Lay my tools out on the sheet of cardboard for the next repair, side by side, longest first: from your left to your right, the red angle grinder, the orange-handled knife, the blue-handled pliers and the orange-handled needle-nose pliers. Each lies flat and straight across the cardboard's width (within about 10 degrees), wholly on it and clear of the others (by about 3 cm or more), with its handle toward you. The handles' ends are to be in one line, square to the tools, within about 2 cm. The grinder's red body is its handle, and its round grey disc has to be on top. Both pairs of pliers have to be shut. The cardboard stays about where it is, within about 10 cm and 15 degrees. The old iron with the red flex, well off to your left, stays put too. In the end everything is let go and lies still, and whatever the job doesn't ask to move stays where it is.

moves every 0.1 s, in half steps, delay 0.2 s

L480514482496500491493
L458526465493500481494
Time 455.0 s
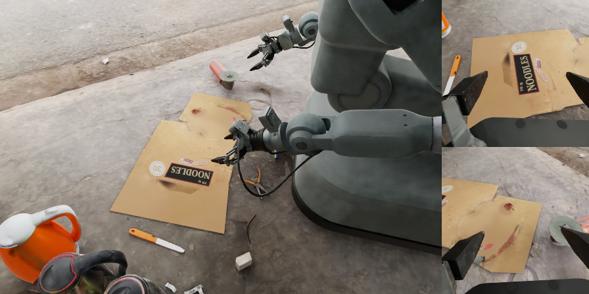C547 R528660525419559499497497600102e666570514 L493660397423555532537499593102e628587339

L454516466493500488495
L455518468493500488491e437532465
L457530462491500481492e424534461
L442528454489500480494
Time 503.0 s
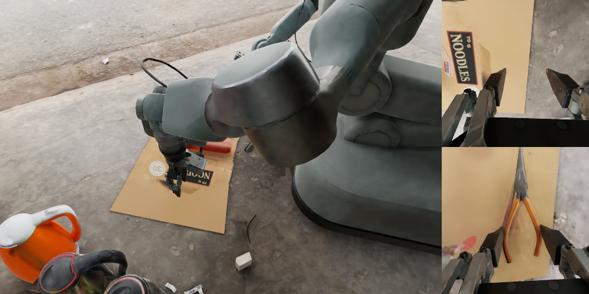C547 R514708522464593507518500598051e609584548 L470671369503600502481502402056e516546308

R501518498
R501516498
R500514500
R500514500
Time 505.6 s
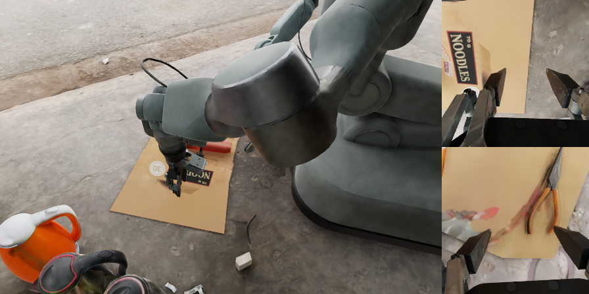C547 R522705509471596507489490599085e604582550 L470671369503600502481502402056e516546308

R535494431506462487506
R533494430505462489500e429488509
R536498433506462487500e396472514
R531496436505458489500
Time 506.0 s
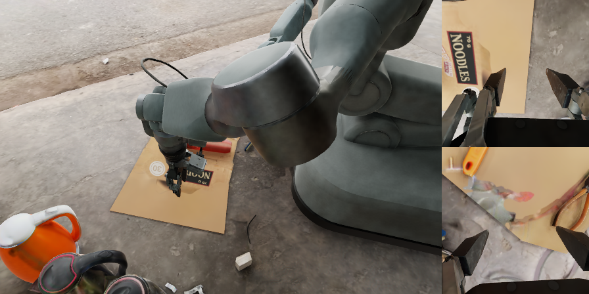C547 R530704496479598505462487592092e596581551 L470671369503600502481502402056e516546308

R535498437503458488500
R541500439504460487500e380474484
R537498438503460488505e375474472
R534498441503458488505
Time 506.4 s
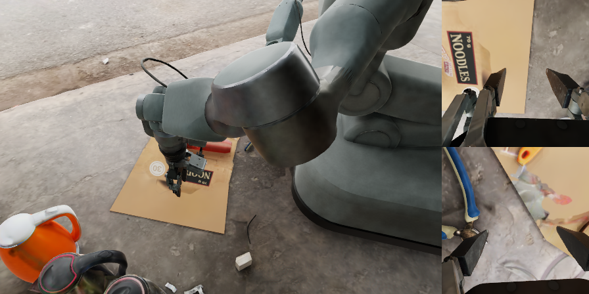C547 R538704483487599503437489577092e575577551 L470671369503600502481502402056e516546308

R534500447501462490506
R528500454500470492500
R524500467502476492500e424484459
R514498481501484496500e439480468
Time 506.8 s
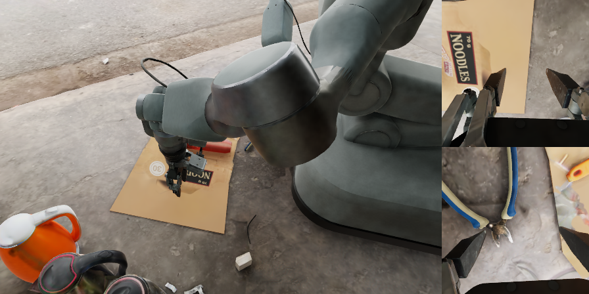C547 R544704471493600501419494558098e554573544 L470671369503600502481502402056e516546308

R510498488501488496500
R515500485499488496500
R512500481499488496500e454486466
R512500487501490496500e447480462
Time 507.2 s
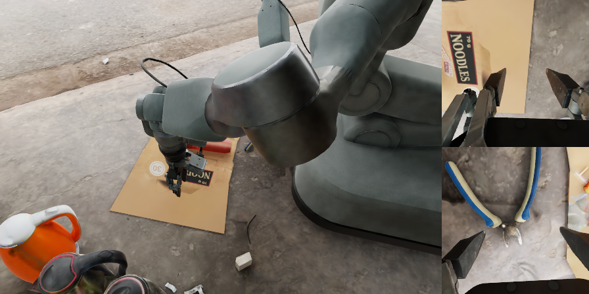C547 R547704467497600501412496548099e544571537 L470671369503600502481502402056e516546308

R503500490501490498500
R508502494501492498500
R507502492501492498500e461484464
R509500490501492498500e451478454
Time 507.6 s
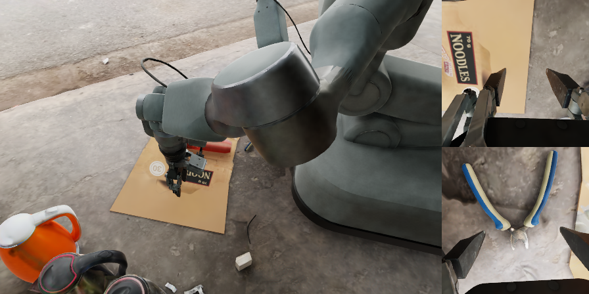C547 R549704463499600500409499542099e536568532 L470671369503600502481502402056e516546308

R501500498502494501500
R503502503
Re488492490
Re490492491
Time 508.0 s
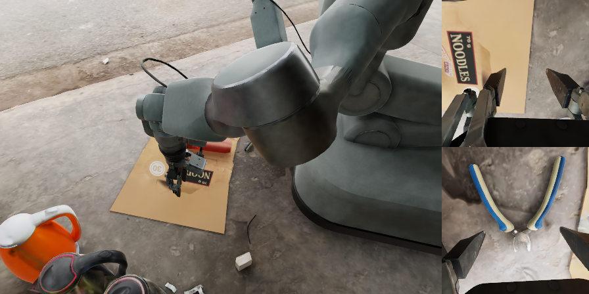C547 R550704462499600501408499538099e530566526 L470671369503600502481502402056e516546308

hold
hold
hold
hold
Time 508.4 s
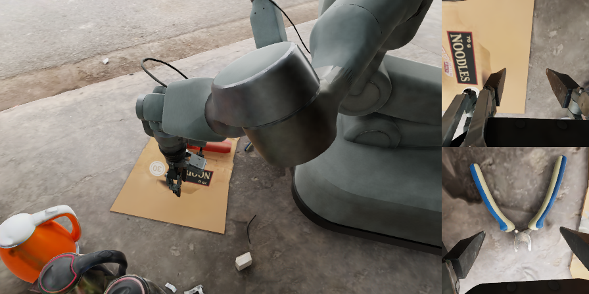C547 R551704462500600501407499538099e529566525 L470671369503600502481502402056e516546308

hold
R500524500
R498548499
R501558502e486524461
R501554502e486522461
R499536504
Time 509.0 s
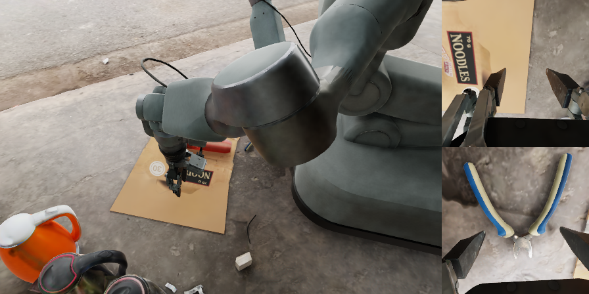C547 R550710461500600500408499538099e529569522 L470671369503600502481502402056e516546308

R501522504
R502510501500500500460
R502504501498500499460
R500500500500500500460
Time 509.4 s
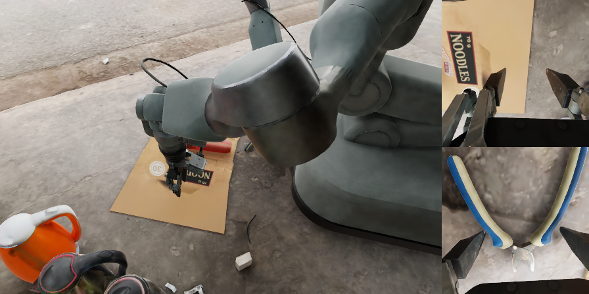C547 R550716462500600501408499538095e527572518 L470671369503600502481502402056e516546308

R499500502500500500460
R499500502500500500460
R500500500500500500460
R500500500500500500460
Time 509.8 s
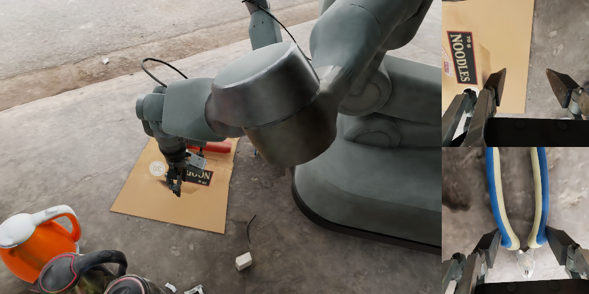C547 R551716462500600501408500538060e528572518 L470671369503600502481502402056e516546308

R500486500
R500472500
R500450500
R501438496e479452507
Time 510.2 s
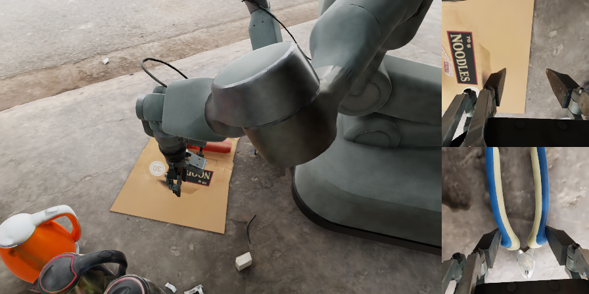C547 R550715462500600501408499538060e527571518 L470671369503600502481502402056e516546308

R500458494e482464499
R502484494
R505498497
R503498497
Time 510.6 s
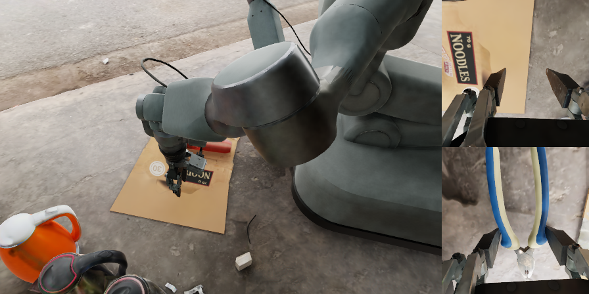C547 R550707462499600501408499538060e525564520 L470671369503600502481502402056e516546308

R503498497
hold
hold
hold
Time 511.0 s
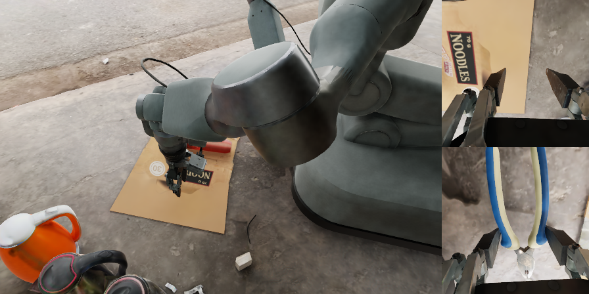C547 R551706462500600501408499538060e525564519 L470671369503600502481502402056e516546308

hold
R485500508500488500490
R472500519500476500490
R457500533502468501490
R453502539502464501490
R453502539502462501490
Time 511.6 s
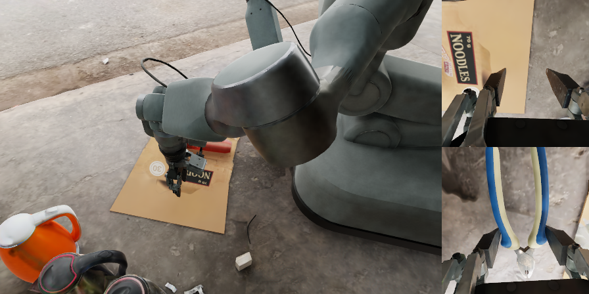C547 R548706463500600499404500527060e522561517 L470671369503600502481502402056e516546308

R452500538503464503490
R452500538503464503490
R454500537502462501490
R453502539502462501490e497478503
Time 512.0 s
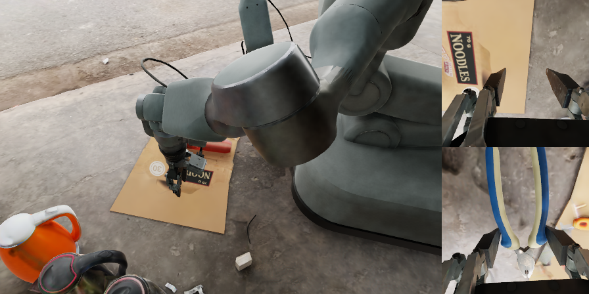C547 R540706470500600500400500500060e517553512 L470671369503600502481502402056e516546308

R451502540502464501490e503484518
R452502538502468501490
R449500533501464502490
R450500537501462502490e500486508
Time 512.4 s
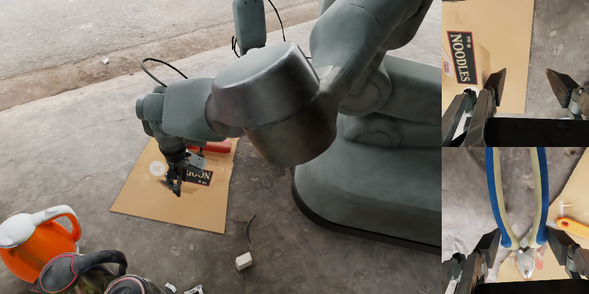C547 R532706477501600500404501473060e516548511 L470671369503600502481502402056e516546308

R453500540502464501490e508490523
R452500538501468502490
R449500531499464502490
R452500538502464501490e503492511
